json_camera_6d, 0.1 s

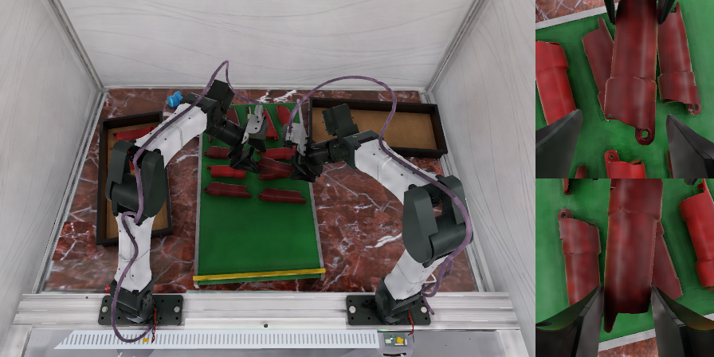R 69 -25 984, -78 17 61, 17 -87 46, 37. L -21 -54 989, 83 43 36, -23 84 -49, 64. Camera 952, 1 -51 -86
{"right": {"position": [0.069, -0.025, 0.984], "rotation": [-0.608, -0.463, -0.645, 0.170, -0.870, 0.464], "gripper": 0.037}, "left": {"position": [-0.021, -0.054, 0.989], "rotation": [0.511, -0.326, -0.795, -0.227, 0.841, -0.491], "gripper": 0.064}}

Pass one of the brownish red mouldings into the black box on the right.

{"right": {"position": [0.099, -0.029, 0.978], "rotation": [-0.604, -0.484, -0.633, 0.208, -0.862, 0.461], "gripper": 0.016}, "left": {"position": [-0.055, -0.057, 0.969], "rotation": [0.500, -0.361, -0.787, -0.175, 0.848, -0.500], "gripper": 0.064}}
